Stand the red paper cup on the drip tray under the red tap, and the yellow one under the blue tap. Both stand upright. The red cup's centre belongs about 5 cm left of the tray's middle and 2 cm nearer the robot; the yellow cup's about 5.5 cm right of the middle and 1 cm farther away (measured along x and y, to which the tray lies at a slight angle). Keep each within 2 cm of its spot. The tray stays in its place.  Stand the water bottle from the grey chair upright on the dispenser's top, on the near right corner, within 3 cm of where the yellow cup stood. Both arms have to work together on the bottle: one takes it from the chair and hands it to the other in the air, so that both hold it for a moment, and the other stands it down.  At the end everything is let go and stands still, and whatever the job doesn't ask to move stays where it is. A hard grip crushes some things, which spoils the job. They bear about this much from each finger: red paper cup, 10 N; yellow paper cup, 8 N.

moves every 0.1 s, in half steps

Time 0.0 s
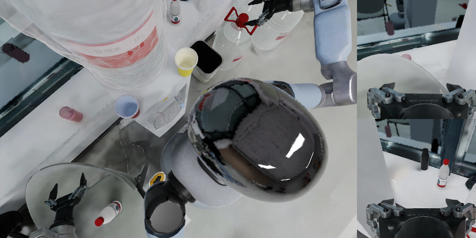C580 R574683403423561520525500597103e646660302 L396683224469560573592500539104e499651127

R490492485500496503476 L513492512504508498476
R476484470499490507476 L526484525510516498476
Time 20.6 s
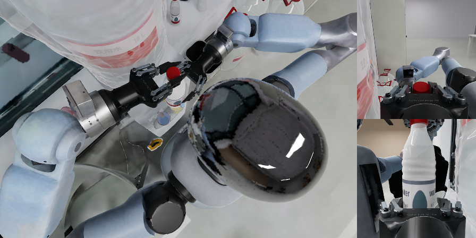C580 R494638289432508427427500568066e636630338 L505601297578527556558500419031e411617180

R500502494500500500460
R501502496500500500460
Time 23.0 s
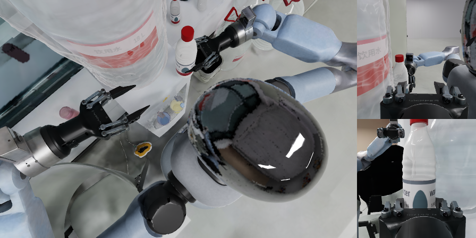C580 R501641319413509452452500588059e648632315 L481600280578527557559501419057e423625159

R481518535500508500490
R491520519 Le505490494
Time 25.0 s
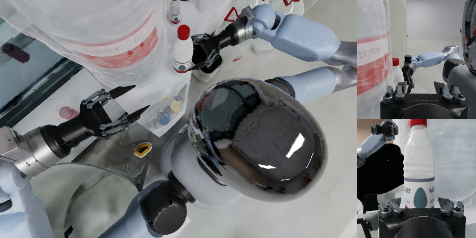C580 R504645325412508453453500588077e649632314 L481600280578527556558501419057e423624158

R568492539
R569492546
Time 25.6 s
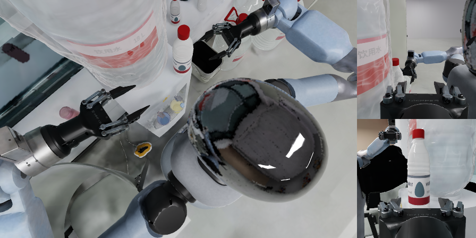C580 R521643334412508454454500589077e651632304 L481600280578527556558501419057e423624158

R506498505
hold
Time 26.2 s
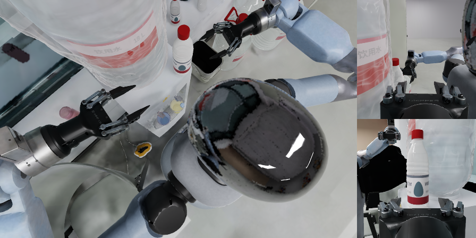C580 R521643334411508454454500589077e651632304 L481600280578527556558501419057e423624158

hold
hold
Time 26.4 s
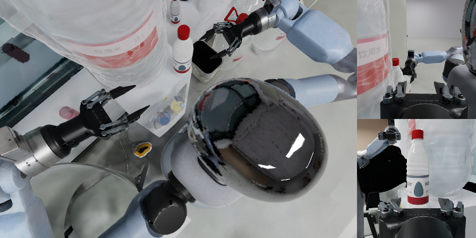C580 R521643334411508454454500589077e651632304 L481600280578527556558501419057e423624158

hold
hold
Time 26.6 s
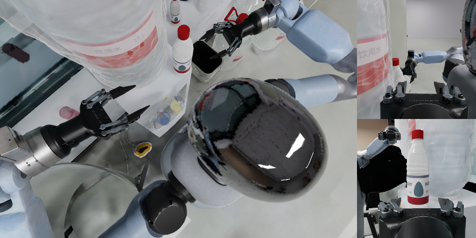C580 R521643334411508454454500589077e651632304 L481600280578527556558501419057e423624158

hold
hold
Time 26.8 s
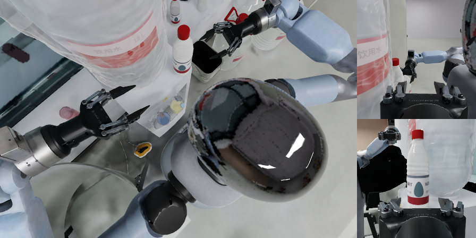C580 R521643334412508454454500589077e651632304 L481600280578527556558501419057e423624158

done
